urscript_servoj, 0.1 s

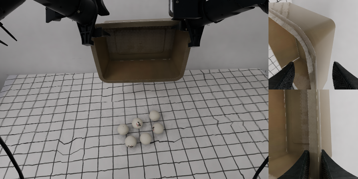R joints 20 96 -94 12 38 -88, 464 -102 331, 71 39 -59, 63 1 77, 13. L joints -19 99 -104 -12 51 -96, 454 94 342, 65 -38 -66, 71 -3 71, 50. Camera 13 11 546, 69 2 -73, -1 -100 -3
servoj([0.3503, 1.6832, -1.6463, 0.2067, 0.6644, -1.5288]) # right
rq_move(222) # right
servoj([-0.3354, 1.7224, -1.8154, -0.2039, 0.8854, -1.6705]) # left
rq_move(128) # left

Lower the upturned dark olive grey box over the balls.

servoj([0.3440, 1.6743, -1.6230, 0.2220, 0.6418, -1.5386]) # right
rq_move(255) # right
servoj([-0.3290, 1.7722, -1.8615, -0.2070, 0.9112, -1.7069]) # left
